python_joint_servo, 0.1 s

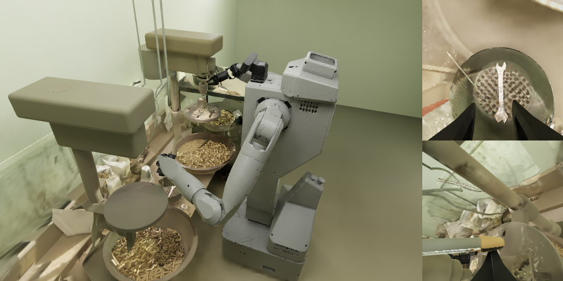R joints 25 -68 -34 131 -137 -28 -31, 506 -327 564, 79 48 -38, 8 -70 -71, 0. L joints 17 38 -31 -97 -20 31 68, 550 163 157, 18 -43 -89, -98 -15 -13, 38. Camera -145 1185 1240, 31 -76 -56, -93 -38 0
right.servo_j([0.441, -1.181, -0.602, 2.279, -2.389, -0.481, -0.548])
right.gripper.move(0.000)
left.servo_j([0.289, 0.659, -0.539, -1.699, -0.353, 0.537, 1.180])
left.gripper.move(0.038)

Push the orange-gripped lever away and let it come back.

right.servo_j([0.405, -1.234, -0.569, 2.261, -2.396, -0.456, -0.529])
